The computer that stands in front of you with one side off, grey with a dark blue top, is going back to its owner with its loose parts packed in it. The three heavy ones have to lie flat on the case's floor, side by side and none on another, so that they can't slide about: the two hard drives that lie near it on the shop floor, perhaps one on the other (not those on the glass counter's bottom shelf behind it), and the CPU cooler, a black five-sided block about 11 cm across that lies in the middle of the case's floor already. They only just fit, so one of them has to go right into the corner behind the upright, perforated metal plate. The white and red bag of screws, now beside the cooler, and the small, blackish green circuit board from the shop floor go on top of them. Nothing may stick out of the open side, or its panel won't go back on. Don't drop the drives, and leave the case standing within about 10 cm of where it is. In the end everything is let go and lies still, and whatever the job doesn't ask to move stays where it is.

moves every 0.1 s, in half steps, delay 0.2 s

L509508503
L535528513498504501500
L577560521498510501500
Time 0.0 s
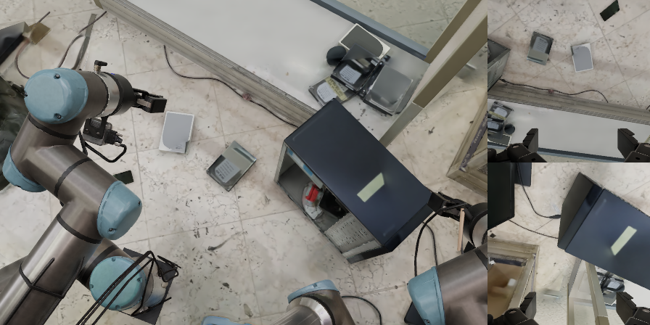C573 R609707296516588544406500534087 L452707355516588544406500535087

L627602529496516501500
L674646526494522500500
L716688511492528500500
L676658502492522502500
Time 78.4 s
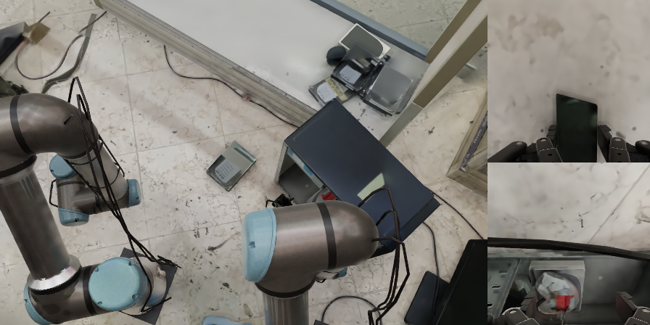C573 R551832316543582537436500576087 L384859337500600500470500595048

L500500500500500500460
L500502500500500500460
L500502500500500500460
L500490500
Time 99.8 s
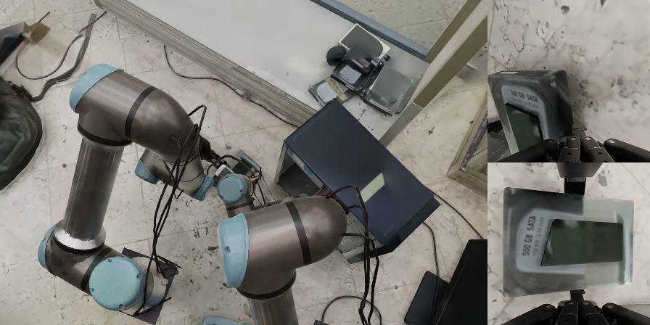C573 R511848337518595524564470570000 L490849358552585491444542571000

R517490466 L534498454499506498500
R519490467504504501500 L534498454499506498500
R518490468 L534498454
R520492469 L535498456501504496500
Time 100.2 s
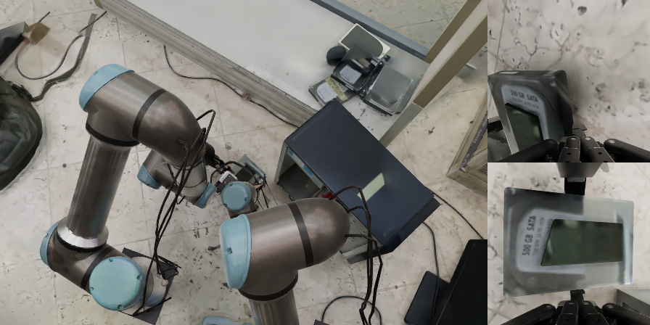C573 R514848332518595524565470569000 L493849353552585490445542572000

R522492468504504501500 L537498456
R523492470 L539498455501504496500
R524492470504504501500 L539498457
R525492472504502501500 L539498457499506498500
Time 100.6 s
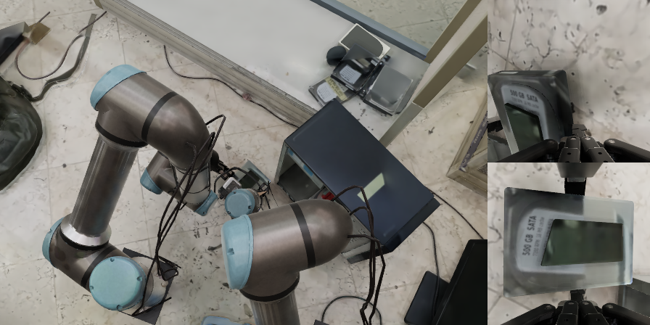C573 R517848327519595524566469568000 L497849349553584490446542573000

R525492472506502500500 L539496457
R525492472506502500500 L539496457499506498500
R523492472506502500500 L539496457
R525492472 L540498459
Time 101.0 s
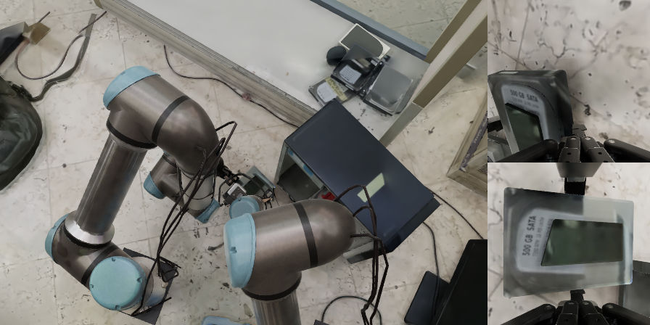C573 R521848323520595525567468567000 L501849344553584489448542574000

R525492472504502501500 L540498459501504498500
R525494472 L542498458
R525494472504504501500 L540498459501504498500
R524494474 L540498459501504496500
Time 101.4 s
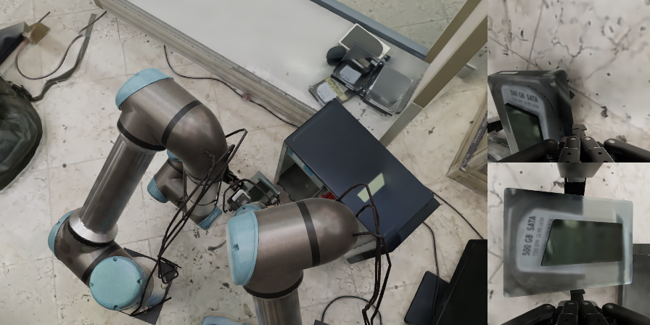C573 R525848318521594525568467566000 L504849340553584489449542575000

R522494477 L537498462501506496500
R521496479 L535498464499506496500
R520496482 L532498468
R516496485504502501500 L530498468
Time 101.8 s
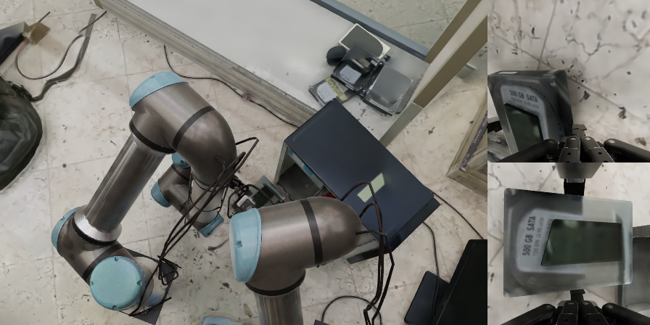C573 R528848314522594526569467565000 L508849336554584489450542576000

R514496485 L527498471
R508496491 L522498475
R508496493 L520496477
R507496496 L519496480
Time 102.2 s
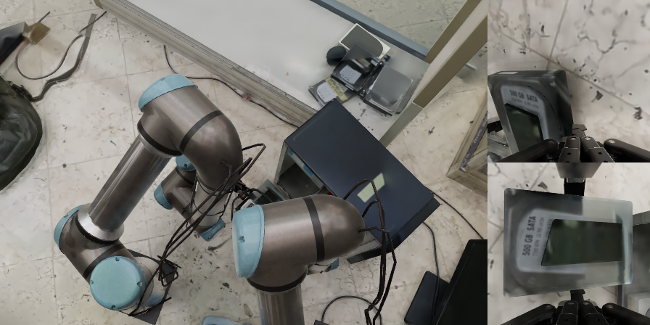C573 R531848311522594526569466564000 L511849334554583488451542576000

R507496496 L520496482501502498500
R507496496 L520498482
R505496496 L520498482
R506496498 L518498482
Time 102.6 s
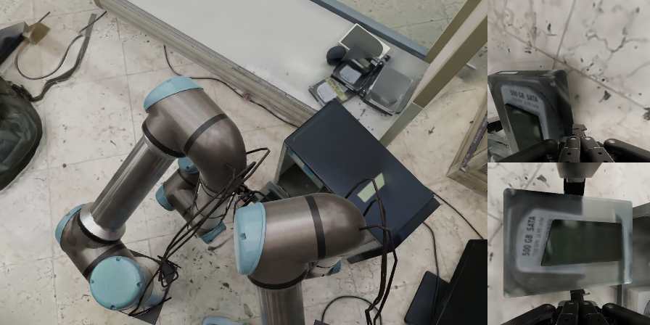C573 R532848310523594526569466564000 L513849332554583489451542577000

R504496499 L518498484
R502496499504500501500 L516498485
R501496502 L514498485499504498500
R501496504 L513498488
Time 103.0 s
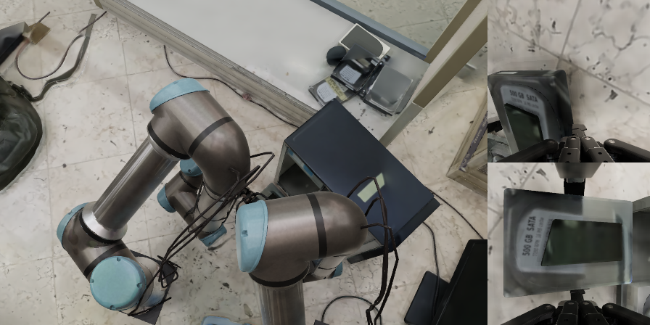C573 R534848308523594526569466563000 L514849331554583489451541577000

R501496504 L514498490
R502496506 L516498489
R504496505 L516498491
R504496507 L516498491
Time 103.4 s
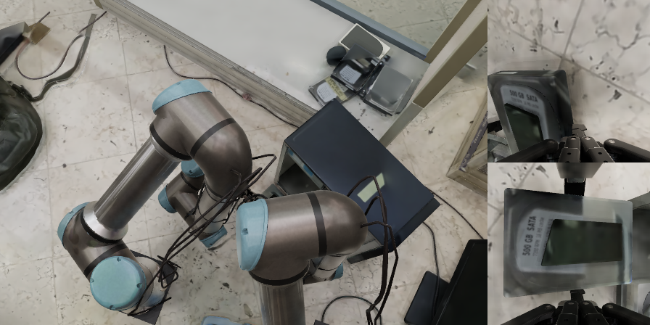C573 R534848308523594526569465563000 L515849330554583489452541577000

R502496508 L516498491
R502496508 L514498492
R500496508 L512498492
R500498508 L512498492
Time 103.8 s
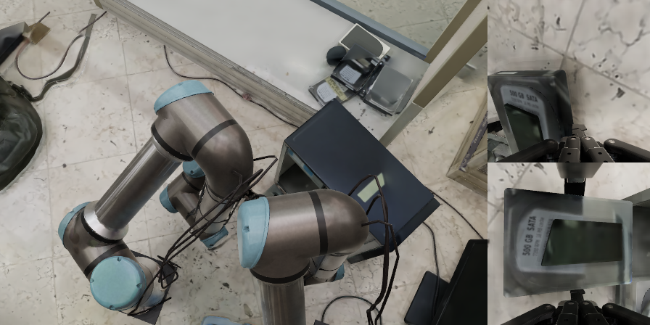C573 R535848307523594526569465563000 L516849330554583489452541578000

R501498510 L513500494
R501498510 L513500494
R499498511 L513500494
R498496509 L511498495
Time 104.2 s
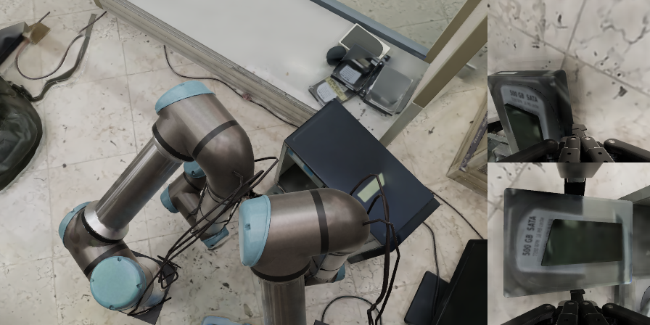C573 R536848307524594526569465563000 L517849330554583489452541578000

R497496509 L508498493
R495496510 L508498493
R495496510 L507498494
R494496508 L507498494
R494496508 L507498494
R494496508 L507498494
R494496508 L507498494
R494496508 L507498494
R494496508 L507498494
R494496508 L507498494
R494496508 L507498494
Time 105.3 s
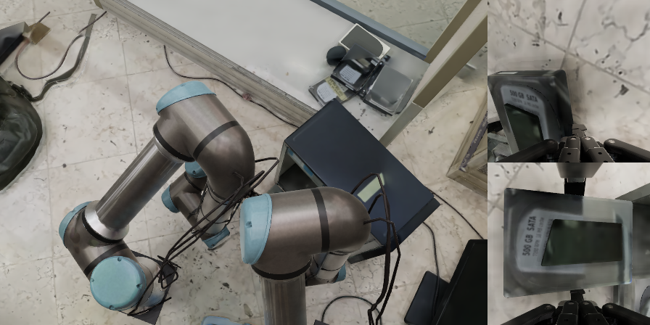C573 R537848308523594526569465563000 L517849330554583489452541578000

R503496516 L515498500
R511498524504500501500 L523500508
R517500530 L529502512
R520500534 L532502518499502496500
R522500533 L534500517
R520498534 L532500516
R517498530 L529500514
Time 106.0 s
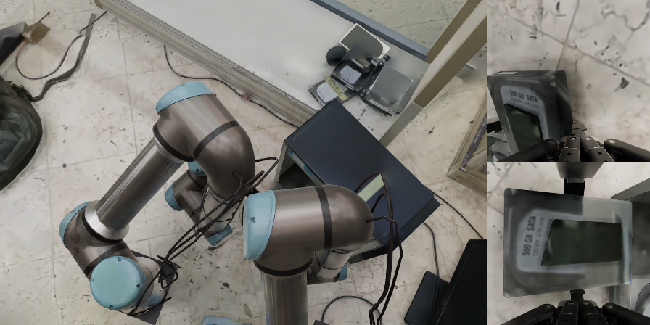C573 R539849310524593527569464563000 L520850333554583489452541578000

R517498528 L529500512
R514498527 L526500511
R512498526 L524498510
R509498522 L520498504
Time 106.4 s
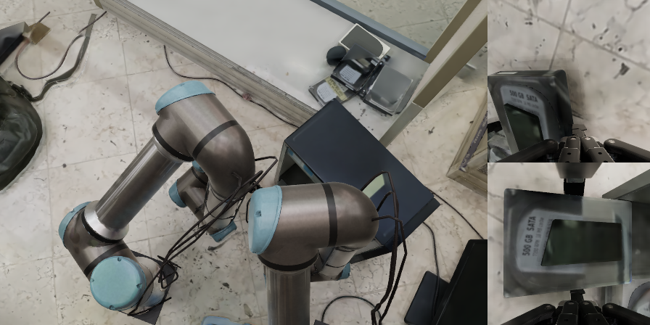C573 R542849312524593527569464563000 L523851335555583489453542578000

R506500521 L518500503
R506502519 L516500504
R504502520 L515502502
R503504518 L515504502
